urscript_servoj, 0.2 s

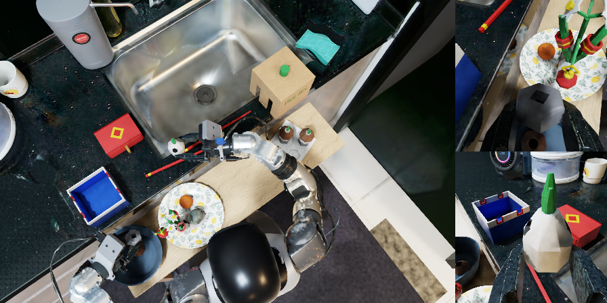R joints -49 -26 16 -9 50 44 27, 329 60 156, 33 94 -11, 94 -33 -1, 38. L joints 39 59 57 -21 -37 24 -83, 165 248 61, 49 -68 -55, -83 -56 -4, 36. Camera 4 45 1070, 29 -10 -95, -33 -95 0
servoj([-0.8552, -0.4465, 0.2788, -0.1546, 0.8720, 0.7604, 0.4645]) # right
rq_move(131) # right
servoj([0.6817, 1.0346, 0.9875, -0.3623, -0.6449, 0.4190, -1.4547]) # left
rq_move(138) # left

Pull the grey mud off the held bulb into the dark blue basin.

servoj([-0.7352, -0.4709, 0.2362, -0.2705, 0.8735, 0.7755, 0.3462]) # right
rq_move(255) # right
servoj([0.7955, 1.0415, 0.9169, -0.3078, -0.5711, 0.2375, -1.4605]) # left
rq_move(255) # left
